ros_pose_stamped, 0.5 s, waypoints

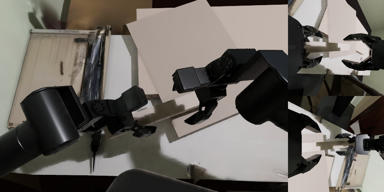R 373 -60 157, -12 40 -91, 94 34 2, 65. L 351 30 115, 25 -60 -76, -92 -39 0, 45. Camera 145 35 838, 35 2 -94, 5 -100 0
right_pose: {position: {x: 0.3733, y: -0.0596, z: 0.1572}, orientation: {x: -0.559, y: -0.801, z: -0.131, w: 0.169}}
right_gripper: {position: 0.0653}
left_pose: {position: {x: 0.3511, y: 0.0296, z: 0.1146}, orientation: {x: 0.781, y: -0.519, z: 0.290, w: 0.191}}
left_gripper: {position: 0.0453}

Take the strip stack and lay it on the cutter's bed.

right_pose: {position: {x: 0.3401, y: -0.1329, z: 0.1670}, orientation: {x: -0.519, y: -0.800, z: -0.299, w: -0.036}}
right_gripper: {position: 0.0657}
left_pose: {position: {x: 0.4132, y: 0.2128, z: 0.1083}, orientation: {x: 0.897, y: -0.280, z: 0.327, w: 0.100}}
left_gripper: {position: 0.0303}
